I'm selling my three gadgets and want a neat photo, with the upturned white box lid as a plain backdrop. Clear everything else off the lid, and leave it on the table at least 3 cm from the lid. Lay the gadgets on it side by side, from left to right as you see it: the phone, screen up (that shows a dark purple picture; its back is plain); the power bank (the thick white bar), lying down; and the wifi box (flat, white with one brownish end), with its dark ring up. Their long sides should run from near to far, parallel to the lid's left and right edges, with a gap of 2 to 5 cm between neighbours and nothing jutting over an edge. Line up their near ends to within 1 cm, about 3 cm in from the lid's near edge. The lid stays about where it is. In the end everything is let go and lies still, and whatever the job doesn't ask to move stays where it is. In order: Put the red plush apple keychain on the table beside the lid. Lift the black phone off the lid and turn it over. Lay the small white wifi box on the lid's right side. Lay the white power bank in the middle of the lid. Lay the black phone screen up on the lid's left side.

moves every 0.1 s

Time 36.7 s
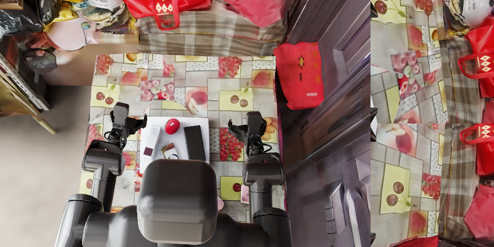C571 R560802362494557582600497509108e563769233 L447804369516557580598501479108e427770242

R489506494498500500500 L513503495498504501485
R478512487496499500500 L525507490495509502485
R470515483493498500500e503499498 L533508488493513503489e479497512
R471515483491499499500e506499502 L532507489493514504500e476496518
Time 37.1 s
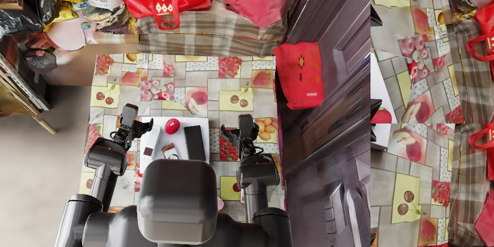C571 R552808357495563577600498509108e561769232 L457807364524564573594502467093e423769245

R472513485491498499500 L531507490493514505500
R470512486492498500500 L534508489493515504500
R470513487492499500500 L534509490493515504500
R470514486492499499500e497501508 L532511490492514504500
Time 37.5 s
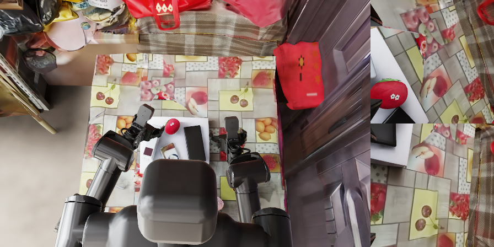C571 R540814351494573568599498510108e558769234 L470812359534573559585503448093e418768254

R471514486492498499500e500501510 L532512492492514504500
R473515486491497499500 L531514494492515504500e494494535
R471515487491498500500 L527518498493513503500e496493533
R470516487492499500500 L521520502495510504500
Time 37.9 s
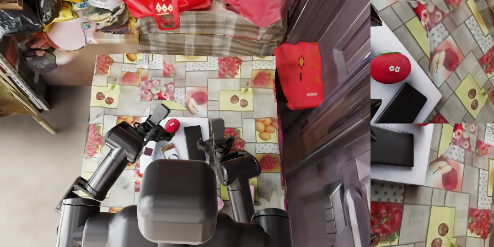C571 R529820345494581558599498513108e555770238 L481818357540581543574500433093e417766266

R471517487492499499500e492501511 L512512501498506502500
R472517487491499499500e495501513 L505503501
R486510494495499500500
R486509496496499500500
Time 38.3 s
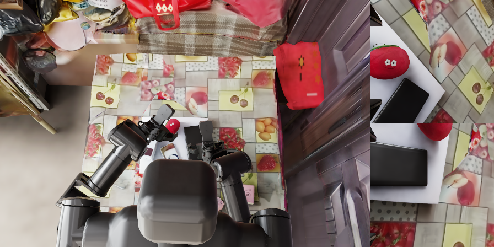C571 R520826340494587550599499514108e552770241 L484820357540582541572500430093e418766269

R485512494495499500500
R483511494495499500500e499500510
R490507497497499500500e506500509
R495507500
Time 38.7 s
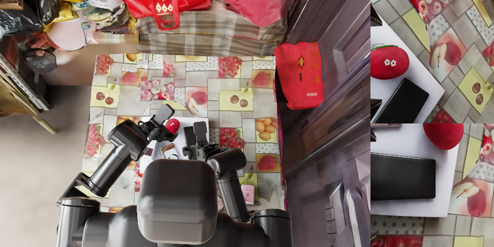C571 R515830339493589545599500515108e551770244 L484820357540582541572500430093e418766269

R495508500499500499500
R494508499
R494506500499500500500e510500510
R495506500e514499511 Le496498504
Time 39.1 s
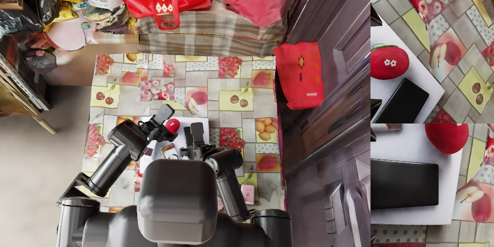C571 R513833338494590543599500514108e552770246 L484820357540582541571500430093e417766269

R500507501499499499500 Le496498504
R496506500 L498499501
R497503500
R498501500e508499507
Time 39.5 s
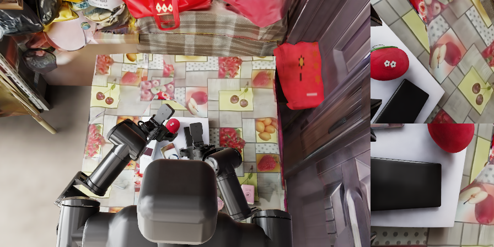C571 R512835338494590542599500515108e554770248 L483820357540582542571500430093e417765270

Re508499507
R502500502
hold
hold
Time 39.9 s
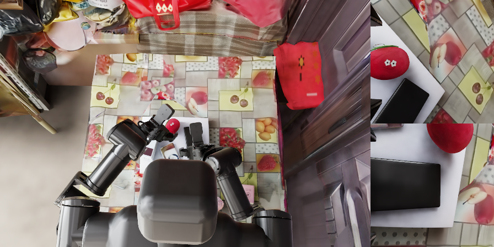C571 R512835338494590542599500515108e556770249 L484820357540582541571500430093e416765270

hold
hold
hold
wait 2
L501503501
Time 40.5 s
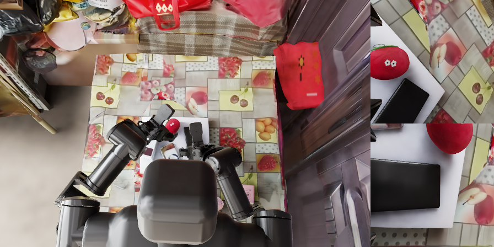C571 R512835338494590542599500515108e556770249 L484820357540582541571500430093e416765270

L502506502
L503507503
L504506503
L503506503
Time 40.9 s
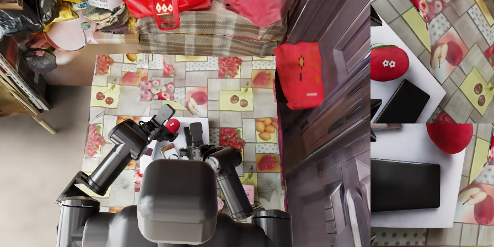C571 R512835338494590542599500515108e556770249 L484823358540582541571500430093e417765270

L503507503
L503506503
L504505502
L504506503
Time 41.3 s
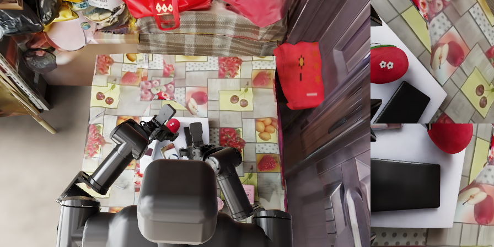C571 R512835338494590542599500515108e556770249 L485826359540582541572500430093e418765271

L505507503
L504506503
L504506502
L504506502
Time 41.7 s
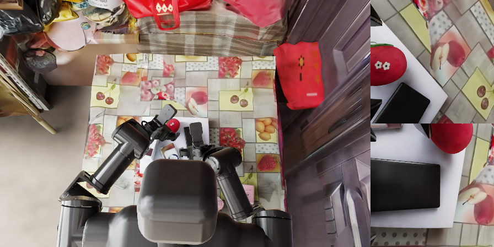C571 R512835338494590542599500515108e556770249 L486828360540582541572500430093e419765272

L505506502
L505505503
L504506503
L504506503e500498506
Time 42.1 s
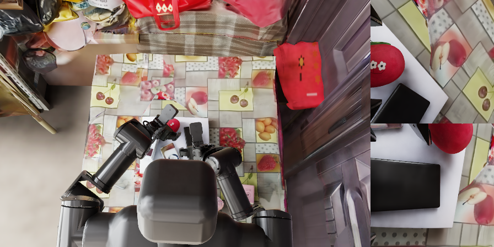C571 R512835338494590542599500515108e556770249 L487831361540582541572500430093e420765273

L504506502e500498506
L501506503
L501504502500500500460
L502501501500500500460
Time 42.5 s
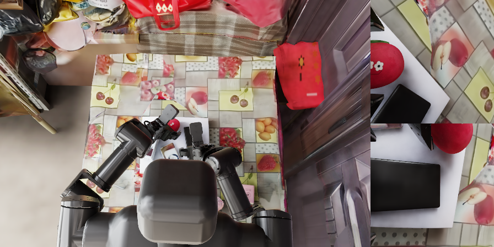C571 R512835338494590542599500515108e556770249 L487833361540582541572500430073e420765274

L503499501500500500460
L502500500500500500460
L501500500500500500460
L501501499500500500460
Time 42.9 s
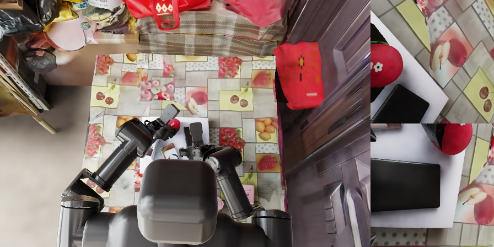C571 R512835338494590542599500515108e556770249 L488832362540582541572500430044e421765274

L501501499500500500460
L500487499500499500460
L498473499
L490465503501497499490
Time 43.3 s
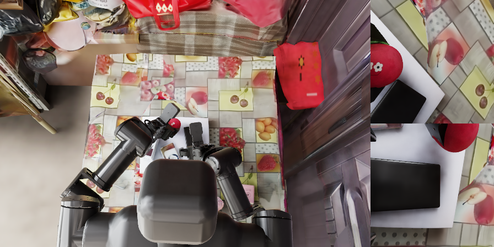C571 R512835338494590542599500515108e556770249 L488828360540582541572500430044e420765274

L481467504501495500490
L474473502500494500490
L470478502500494500490
L464484502501494500490
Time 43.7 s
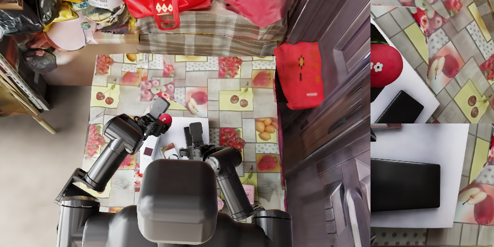C571 R512835338494590542599500515108e556770249 L478816361536582544577500437044e416764272

L463488501501494500490
L462493500500494500490
L463494501500494500490
L461497500500494500490
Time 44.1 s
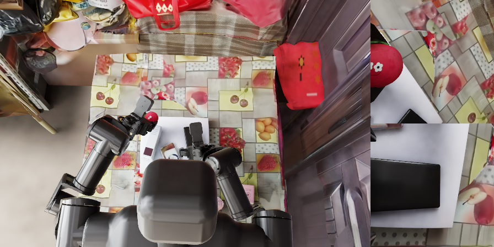C571 R512835338494590542599500515108e556770249 L463813362533582547582500443044e410763267

L461499500500494500490e480493489
L461501500500494500490e480493489
L460502501500494501490
L462506500500494501490
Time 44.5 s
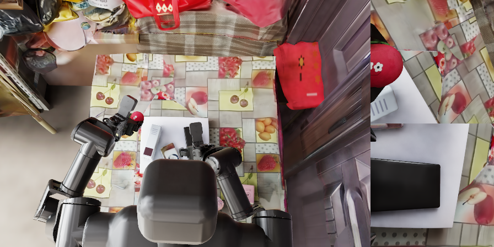C571 R512835338494590542599500515108e556770249 L448814362529582550586500450044e403761263

L463509500500494500490
L464514499500494500490
L465517500500494500490
L470523499499494500490
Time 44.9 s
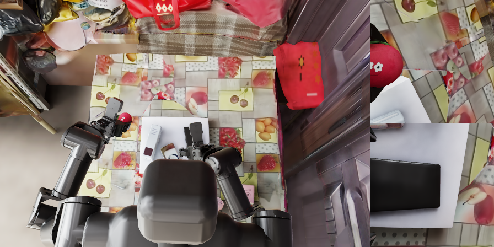C571 R512835338494590542599500515108e556770249 L437818362526582552590499456044e400760258

L473527499500494501490
L480531499500494501490
L486530498499495500490
L492520499499497500490
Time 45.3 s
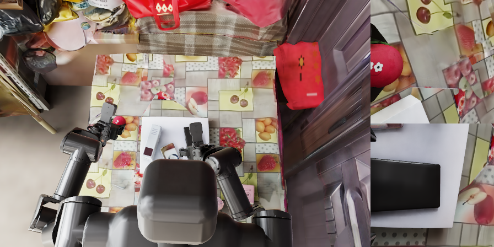C571 R512835338494590542599500515108e556770249 L428830363521582554593500463043e401761256

L496517499500498500490
L498517500500498500490
L498517499
L498512501500498500490
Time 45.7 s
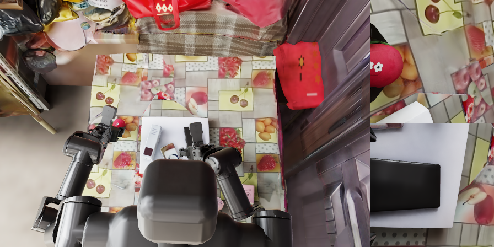C571 R512835338494590542599500515108e556770249 L426838362519582554594500466043e403762256

L499507501
L499506501
L499506501
L500507501
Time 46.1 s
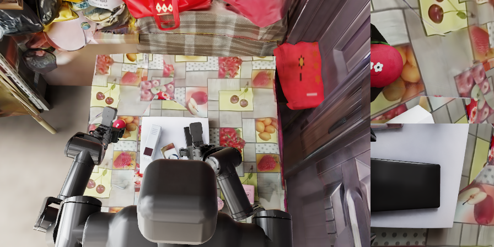C571 R512835338494590542599500515108e556770249 L426841362519582554594500467043e404762256

L501506501
L500506501
L501503501500500500540
L500501501500500500540
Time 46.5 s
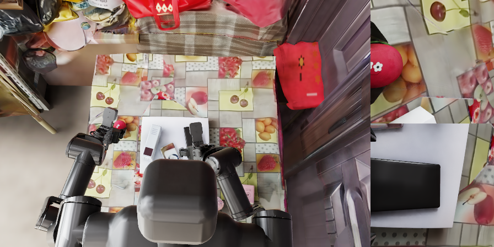C571 R512835338494590542599500515108e556770249 L426843362519582554594500467057e405763257

L500500501500500500535
L500499501500500500516
hold
hold
